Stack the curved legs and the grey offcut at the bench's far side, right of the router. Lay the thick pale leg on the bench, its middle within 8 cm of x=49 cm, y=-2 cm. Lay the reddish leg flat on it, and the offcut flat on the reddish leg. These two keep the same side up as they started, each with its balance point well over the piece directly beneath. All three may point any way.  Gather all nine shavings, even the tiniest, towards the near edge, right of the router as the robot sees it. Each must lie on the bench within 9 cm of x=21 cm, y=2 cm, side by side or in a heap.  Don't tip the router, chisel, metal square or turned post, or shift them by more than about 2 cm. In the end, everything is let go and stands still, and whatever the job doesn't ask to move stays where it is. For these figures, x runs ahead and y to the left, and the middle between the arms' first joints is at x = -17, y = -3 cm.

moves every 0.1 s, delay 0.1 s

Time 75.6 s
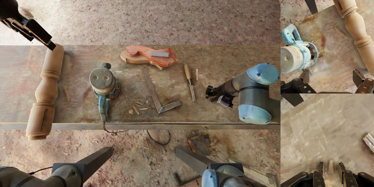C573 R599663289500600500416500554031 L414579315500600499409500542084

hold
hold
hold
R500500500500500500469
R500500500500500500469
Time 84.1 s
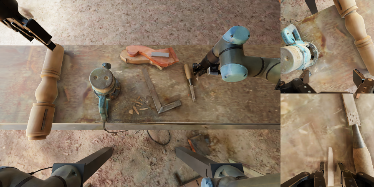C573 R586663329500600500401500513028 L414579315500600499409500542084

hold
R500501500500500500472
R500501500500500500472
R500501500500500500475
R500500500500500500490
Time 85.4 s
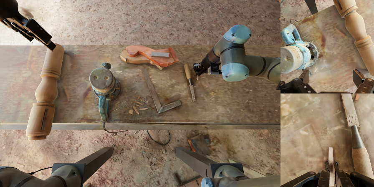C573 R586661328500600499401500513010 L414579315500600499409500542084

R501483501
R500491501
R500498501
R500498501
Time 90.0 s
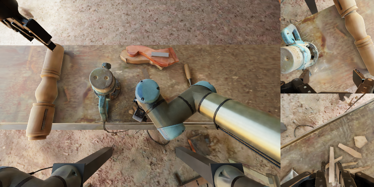C573 R503658274500600500411500545023 L414579315500600499409500542084

R541479513500473500500
R542485513500462500500
R544492514500454500500
R545494514500454500500
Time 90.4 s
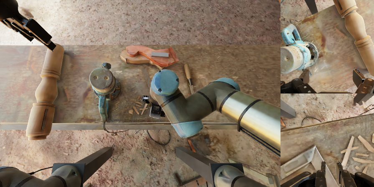C573 R516651279500600500401500512023 L414579315500600499409500542084

R545496514500455500500
R545496514500455500500
R544498515500455500500
R544499514500454500500
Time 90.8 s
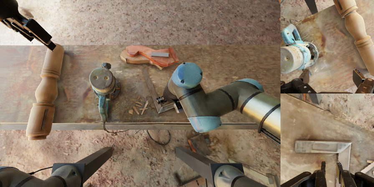C573 R532650283500600499410500456023 L414579315500600499409500542084

R544500514500455500504
R545499514500455500500
R545500515500455501505
R545501514500454501500
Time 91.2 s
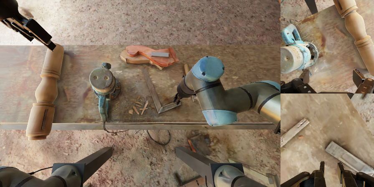C573 R548650288501600499448500414027 L414579315500600499409500542084

R544503514500455501500
R543504513501455500500
R534509511501467500500
R525514508500477500500
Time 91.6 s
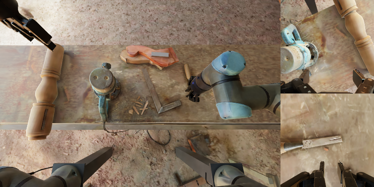C573 R564651293500600500502500400028 L414579315500600499409500542084

R512511504500491500500
R506505502500496500500
hold
hold
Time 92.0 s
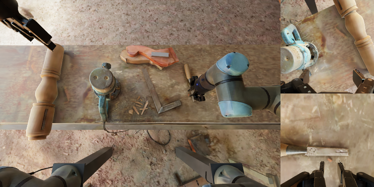C573 R568655294500600500516500401028 L414579315500600499409500542084

hold
R501508501
R501516501
R501521500
R500517500
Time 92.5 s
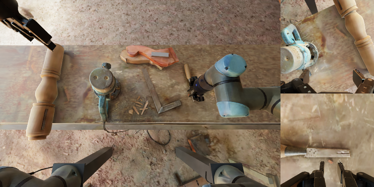C573 R568658295500600500515500401028 L414579315500600499409500542084

R500512500
R500510500
R500507499
R500506499
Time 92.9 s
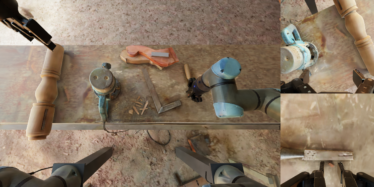C573 R568662295500600500515500401028 L414579315500600499409500542084

R500503499
R500502500
hold
hold
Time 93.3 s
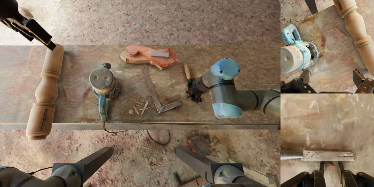C573 R568663295500600500515500401028 L414579315500600499409500542084

R500501500500500500472
R500501500500500500472
R500500500500500500474
R500500499500500500489
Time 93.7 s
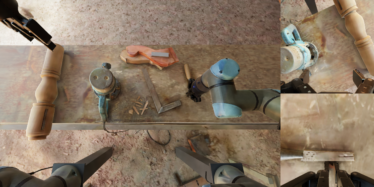C573 R568663295500600500515500401012 L414579315500600499409500542084

R500500499500500500489
R500500500500500500489
R500499500
hold
R500493500
R500488500
R500480500
R500478500
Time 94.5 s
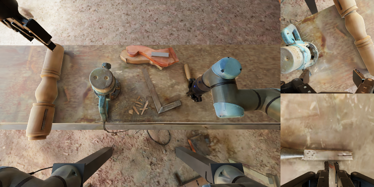C573 R568661295500600500515500401012 L414579315500600499409500542084

R500484501
R500493501
hold
hold
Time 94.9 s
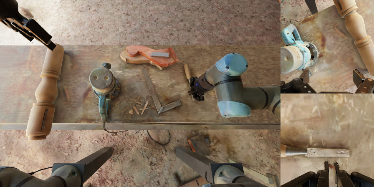C573 R568656295500600500515500401012 L414579315500600499409500542084

R488494499
R477489498
R457488496
R447493495
R433497494
